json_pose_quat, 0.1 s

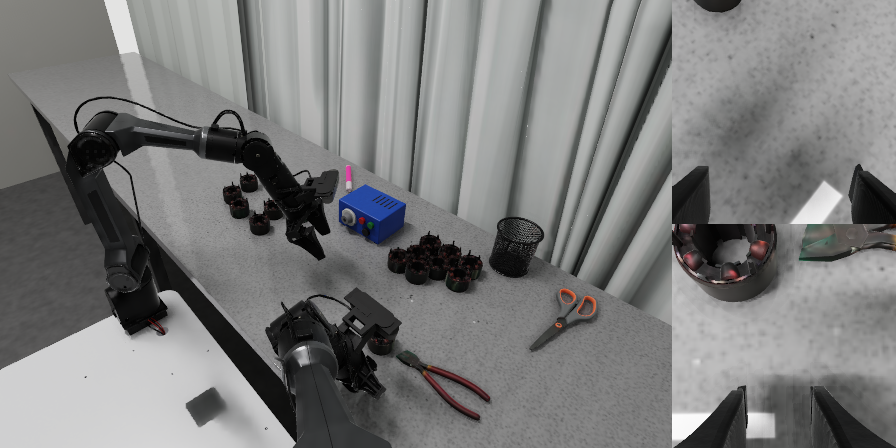R 180 -180 35, 47 3 -88, 1 -100 -3, 28. L 301 51 100, 31 -39 -87, -79 -61 0, 61. Camera -119 -447 626, 54 59 -60, 74 -68 1
{"right": {"position": [0.180, -0.180, 0.035], "rotation": [0.017, -0.970, -0.001, -0.244], "gripper": 0.028}, "left": {"position": [0.301, 0.051, 0.100], "rotation": [0.113, 0.866, -0.427, 0.234], "gripper": 0.061}}

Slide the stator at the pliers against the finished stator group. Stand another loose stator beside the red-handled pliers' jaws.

{"right": {"position": [0.196, -0.155, 0.034], "rotation": [0.004, -0.966, -0.013, -0.260]}, "left": {"position": [0.320, 0.130, 0.098], "rotation": [0.105, 0.876, -0.412, 0.228], "gripper": 0.062}}
